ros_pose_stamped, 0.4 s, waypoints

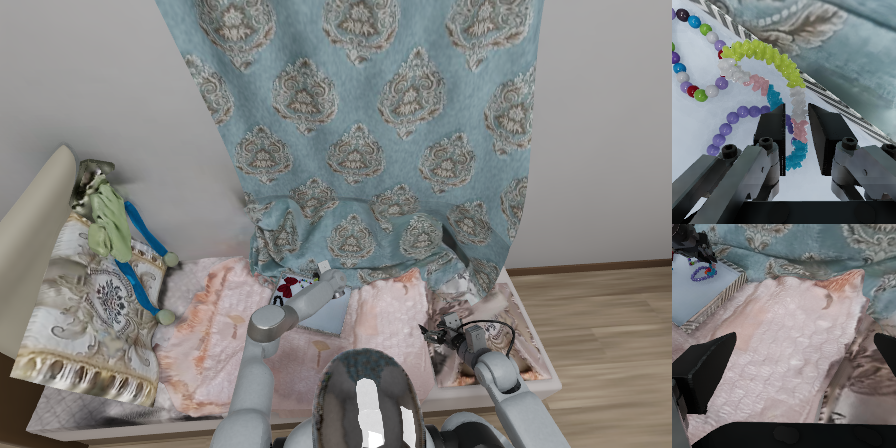R 413 -315 275, 77 25 -58, 30 -95 -2, 98. L 708 33 51, 49 6 -87, 31 -95 10, 19. Camera -69 42 1345, 66 -4 -75, -7 -100 0
right_pose: {position: {x: 0.4133, y: -0.3153, z: 0.2746}, orientation: {x: -0.879, y: -0.131, z: -0.452, w: 0.077}}
right_gripper: {position: 0.0984}
left_pose: {position: {x: 0.7082, y: 0.0335, z: 0.0507}, orientation: {x: 0.953, y: 0.163, z: 0.254, w: 0.009}}
left_gripper: {position: 0.0192}

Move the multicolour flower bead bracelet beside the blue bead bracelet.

left_pose: {position: {x: 0.7098, y: 0.0329, z: 0.0499}, orientation: {x: 0.953, y: 0.164, z: 0.254, w: 0.014}}
left_gripper: {position: 0.0025}
